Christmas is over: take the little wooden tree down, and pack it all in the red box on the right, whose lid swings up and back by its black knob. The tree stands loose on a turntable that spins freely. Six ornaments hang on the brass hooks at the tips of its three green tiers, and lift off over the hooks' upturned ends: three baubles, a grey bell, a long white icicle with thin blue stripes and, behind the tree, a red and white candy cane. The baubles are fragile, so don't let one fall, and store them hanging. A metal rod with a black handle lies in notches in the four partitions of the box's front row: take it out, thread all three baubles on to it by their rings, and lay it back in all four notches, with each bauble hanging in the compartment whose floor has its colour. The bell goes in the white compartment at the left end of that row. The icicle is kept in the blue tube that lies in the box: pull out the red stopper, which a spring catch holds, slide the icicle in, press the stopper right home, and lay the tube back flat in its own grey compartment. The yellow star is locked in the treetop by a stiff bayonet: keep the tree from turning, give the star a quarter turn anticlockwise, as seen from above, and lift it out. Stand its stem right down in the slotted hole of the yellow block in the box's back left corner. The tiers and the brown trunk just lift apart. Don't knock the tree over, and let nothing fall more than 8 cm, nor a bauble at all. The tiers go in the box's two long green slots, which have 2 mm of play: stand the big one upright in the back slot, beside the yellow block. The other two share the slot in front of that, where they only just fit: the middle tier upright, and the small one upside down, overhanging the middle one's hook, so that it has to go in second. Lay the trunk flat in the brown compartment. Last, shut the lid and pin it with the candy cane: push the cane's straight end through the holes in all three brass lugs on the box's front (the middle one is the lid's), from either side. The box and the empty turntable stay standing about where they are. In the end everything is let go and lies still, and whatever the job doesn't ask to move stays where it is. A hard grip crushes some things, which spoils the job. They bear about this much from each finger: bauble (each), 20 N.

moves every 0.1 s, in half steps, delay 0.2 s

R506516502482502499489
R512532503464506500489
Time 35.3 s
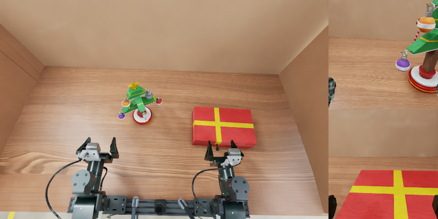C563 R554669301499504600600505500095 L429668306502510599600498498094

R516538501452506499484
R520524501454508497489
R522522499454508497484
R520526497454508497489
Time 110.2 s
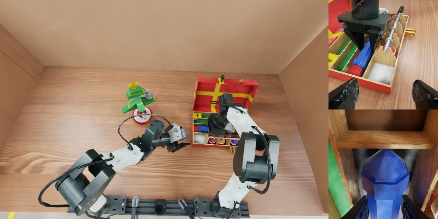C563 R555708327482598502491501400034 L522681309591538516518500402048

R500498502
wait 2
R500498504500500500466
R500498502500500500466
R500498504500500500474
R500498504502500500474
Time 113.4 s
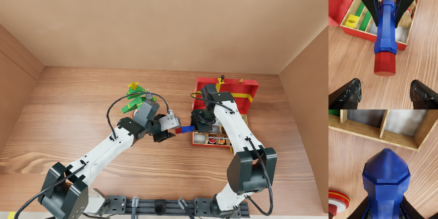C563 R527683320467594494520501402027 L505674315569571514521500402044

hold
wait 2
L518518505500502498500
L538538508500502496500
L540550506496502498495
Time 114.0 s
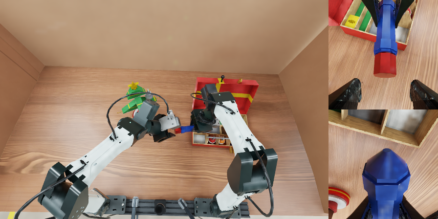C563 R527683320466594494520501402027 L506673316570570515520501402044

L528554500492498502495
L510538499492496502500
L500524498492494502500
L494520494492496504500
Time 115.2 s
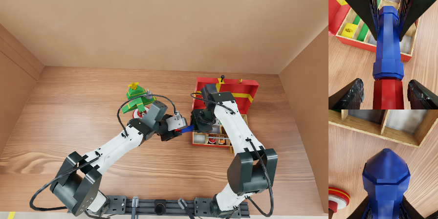C563 R527683320466594494520501402027 L513679318571569515519501402039

L496508496
hold
hold
hold
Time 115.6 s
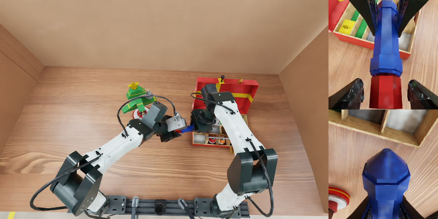C563 R527683320466594494520501402027 L512680317571569514520500402039

L500500500500500500460
L500500500500500500460
L500498500500500500474
L500498500500500500474
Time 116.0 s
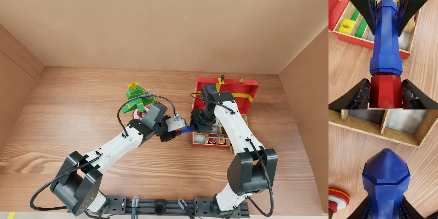C563 R527683320466594494520501402027 L512681317570570514520500402026

L500498500500500500474
R510504501500502496490 L492502500500498502490
R518506505500504494490 L484506501498498504490
R524508507501504490490 L480508499496496506490
R527508509501504490490 L476510497496496506490
R530506508503504486490 L474508499498496506490
R532506508503506488490 L470508500498496506490
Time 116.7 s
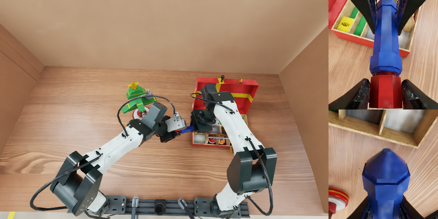C563 R528684319468594493520499402027 L511681316569571513520499402026

R527500509504506492490 L468504500500496506490
R520498507504504494490 L472492502
R506496504504502498490 L480474507510500495490
R498494502502500502490 L486464509512502493490
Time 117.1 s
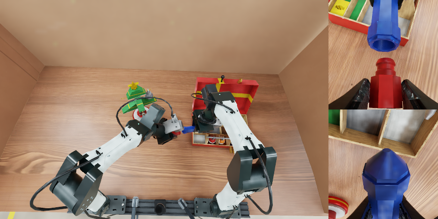C563 R530684320471596493519499402027 L507686314566575511522494403026

R492492500 L488458509514504491490
R492492498502500504490 L494456506513504489490
R488492497500500506490 L494454502513506489490
R484490495500498508490 L494454502513506489490
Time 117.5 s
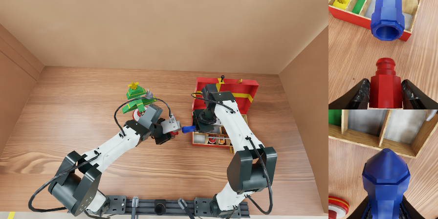C563 R530684320471596493519499402027 L505686315566575511522495403026

R480490495501498510490 L494452504513506487490
R482490495500498508490 L496456504513504487490
R484492497502498506490 L498460504511504489490
R488492499 L500462504512504491490
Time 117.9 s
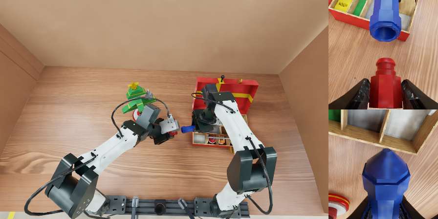C563 R529684320469595493519499402027 L504684314567573512521496402026

R490492497 L502462506512504491490
R492492496 L500462508512504491490
R492492496 L500462508512502491490
R494494496 L502466506510502493490
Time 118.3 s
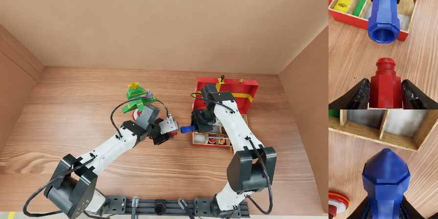C563 R528684320468594493520499402027 L504683314568573512520496402026

R498494498 L502480504506502496490
R500494498 L502492502
R500494498 L502496504
R500494498 L502498504
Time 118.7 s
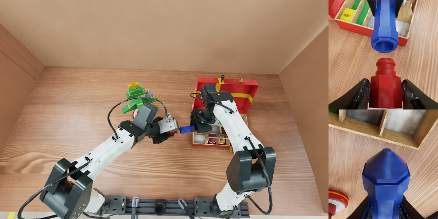C563 R527684320467594493520499402027 L504680315570570513519499402026

R500496498 L502496504
R502496498 L502496504
L502498504
L502498504
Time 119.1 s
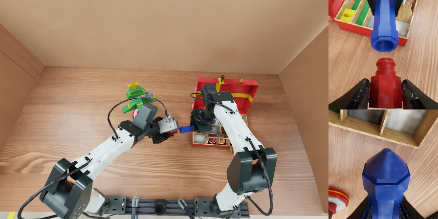C563 R527683320467594494520501402027 L504680315570570513519499402026

R500504498 L502498504
R500504498 L502498502
R500504498 L502498502
R500504498 L500498502
R479504489493498520490 L470536498504482494490
R461502482488494541490 L440574493505466488490
R443498477483490557490 L402620471493452488490
R431496478484488565490 L390642464485446491490
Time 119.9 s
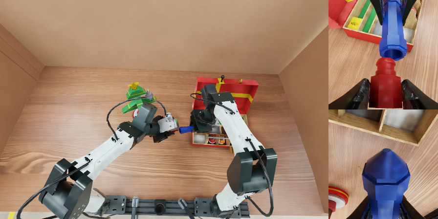C563 R524683318461592491521500402027 L503680317575562524524508403026

R427502476482488567490 L398634465483448491490
R424508474478488567490 L406624469484450493490
R437508479479490559490 L430610474480464497490
R447504485483492553490 L446604473474474503490
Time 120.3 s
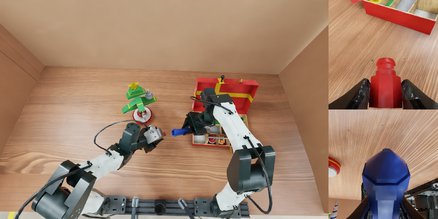C563 R514681314436575482528501404027 L489695315574551544547508412026

R468502494488496537490 L467582478478484505490
R482504497491498523490 L475570479484488507490
R490508501493500512490 L479556479486492507490
R496512500490500509490 L479546477486492509490
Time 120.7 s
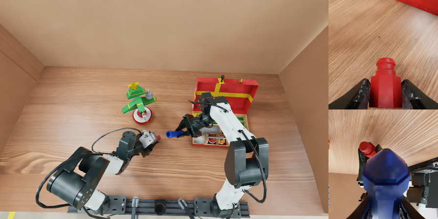C563 R508680312423560477531503405027 L485705314571552548554503416026

R498514500490500507490 L481536479486494507490
R498516500490500505490 L483532479488494507490
R500514502494500502490 L483532479488494507490
R502506502 L483532479488494507490
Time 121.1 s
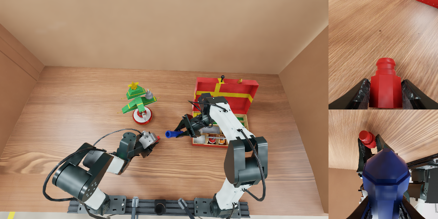C563 R507681312422558476531502405027 L484707314570553548555502416026

L487528483490496505490
L491518490494498504490
L496508494
hold
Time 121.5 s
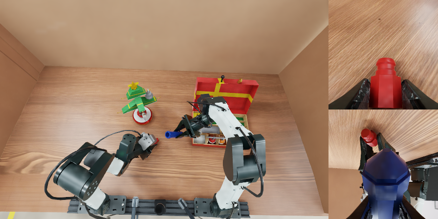C563 R507682312422557475531501405027 L482711312568557547557500418026

hold
hold
hold
L502500498500500500516
L502500500500500500516
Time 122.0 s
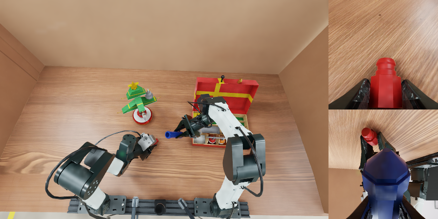C563 R507682312422557474531500405027 L482711311567557547557500418026

L490472493500500500514
L479446487
L484416495502486498500
L493400512502470496500
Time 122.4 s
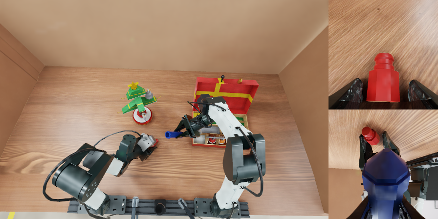C563 R507682312422557474531500405027 L480710308565562544558497419041

L495402524496450498500
L498396542494434498500
L499384562498424496500
L494380568498418496500
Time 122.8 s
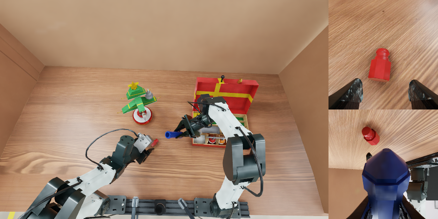C563 R507682312422557474531500405027 L478699306554568549571495430041

L490388567498416496500
L488392565498414496500
L487394563500414496494
L489400563498414498494
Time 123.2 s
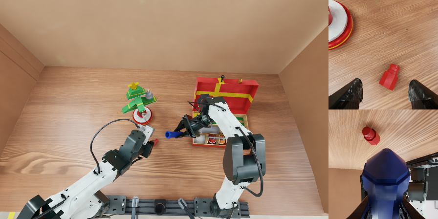C563 R507682312422557474531501405027 L477686312530575559591495460041

L489410561498416498494
L491414561500416496500
L491422561504422496500
L493430558506428494500
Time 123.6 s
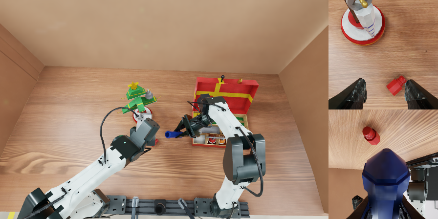C563 R507682312422557475531501405027 L474674318500582557600500499033

L495444556506440494500
L495454554508452494500
L498468542510468495500
L496478530510480495500
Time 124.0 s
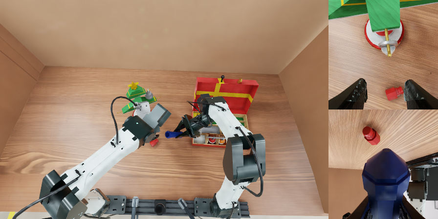C563 R507682312422557475531501405027 L474667324483584552596502528033

L495482520508488498500
L495484518506492500500
L497484518506492500500
L497486518506494502500
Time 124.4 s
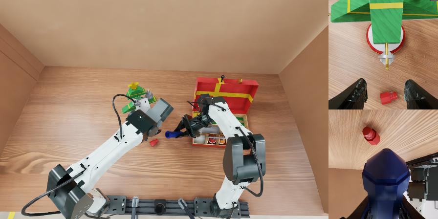C563 R507682312422557475531501405027 L474666326481584552594500534033

L497490512506496502500
L496494506
L498496504
hold
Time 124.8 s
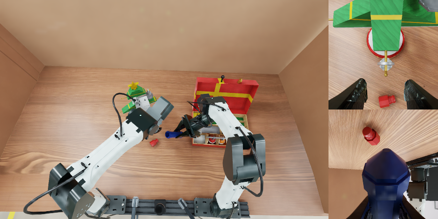C563 R507682312422557475531501405027 L473665328479582553593500536033

hold
hold
hold
hold
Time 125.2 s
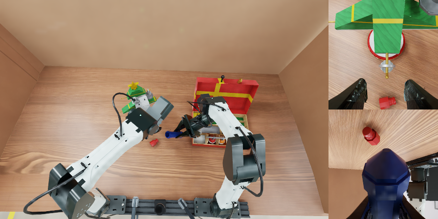C563 R507682312422557475531501405027 L473664328479582553593500537033

L497522516
L492544532500498498500
L486558531496500502493
L481568513490502507493
L488552499488504507500
L493534490490506505500
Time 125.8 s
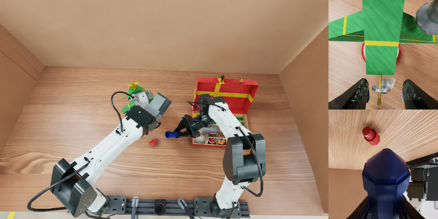C563 R507682312422557475531501405027 L472668335479580556592496540027

L495526488492506502500
L495524488492504502500
L495522488492504502500
L495520488492504502500
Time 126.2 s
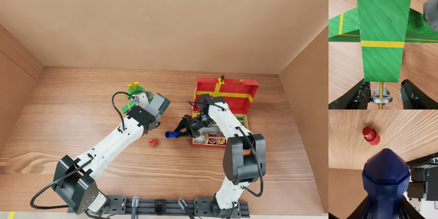C563 R507682312422557475531501405027 L472670335479581555592497539027

L497518490494504502500
L500512492
L502504496
hold
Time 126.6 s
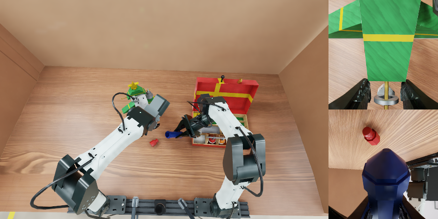C563 R507682312422557475531501405027 L471673334479582553593500538027

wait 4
L504496500
L506496498
L506496498502498500483
L504496500502498500483
